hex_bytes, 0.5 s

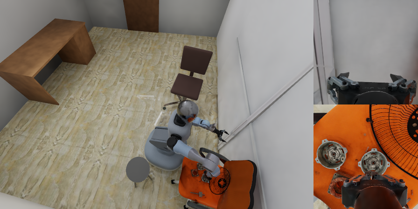R 501 1699 229, -3 100 -6, 47 -3 -88, 5. L 807 1591 611, 83 23 -50, -51 -1 -86, 103. Camera 1760, 0 83 56, 100 0 0

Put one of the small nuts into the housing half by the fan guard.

80D7FB8C18037F97FFFFF800800800800800800000
